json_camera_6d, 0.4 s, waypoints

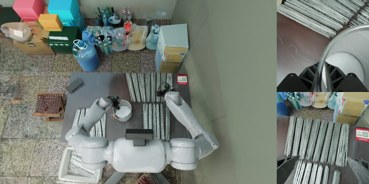R 197 -10 1296, -9 -24 97, 99 -13 6, 82. L -173 94 1446, 35 0 94, 68 68 -26, 7. Camera 1540, 1 -36 -93
{"right": {"position": [0.197, -0.010, 1.296], "rotation": [-0.114, -0.961, -0.251, 0.990, -0.132, 0.057], "gripper": 0.082}, "left": {"position": [-0.173, 0.094, 1.446], "rotation": [0.639, -0.729, -0.244, 0.683, 0.684, -0.255], "gripper": 0.007}}

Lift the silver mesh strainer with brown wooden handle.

{"right": {"position": [0.197, -0.010, 1.296], "rotation": [-0.114, -0.961, -0.251, 0.990, -0.132, 0.057], "gripper": 0.082}, "left": {"position": [-0.172, 0.084, 1.426], "rotation": [0.637, -0.729, -0.250, 0.683, 0.684, -0.255], "gripper": 0.000}}
